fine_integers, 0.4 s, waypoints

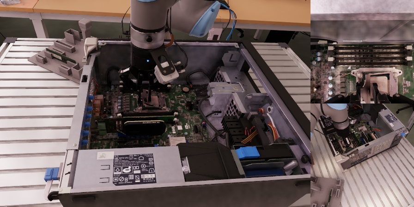R 316 -53 50, 0 0 -100, 0 100 0, 24. Camera 766 -97 483, -69 12 -71, 9 99 8
31623,-5299,4988,-34,-31400,-14,2422

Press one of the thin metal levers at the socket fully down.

31643,-5607,4656,-25,-31392,-54,2350
